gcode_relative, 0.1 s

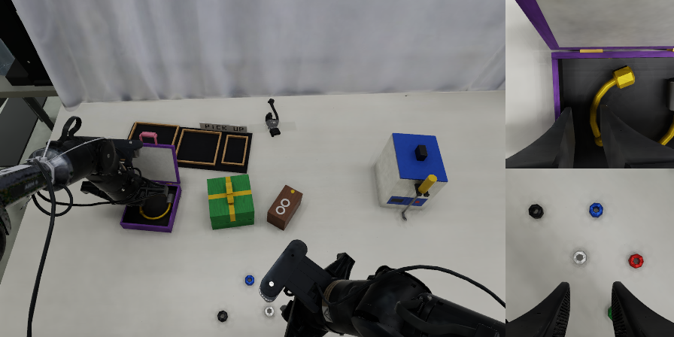R 189 -41 123, 22 30 -93, 80 -59 0, 29. L 402 282 29, 16 0 -99, 0 -100 0, 15. Camera 75 18 655, 56 3 -83, 5 -100 0

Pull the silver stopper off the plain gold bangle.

T1 G91 G1 X0.0 Y0.0 Z0.0 A0.0 B0.0 C0.0 S27.9
T2 G91 G1 X0.5 Y0.1 Z0.0 A0.0 B0.0 C0.0 S14.1
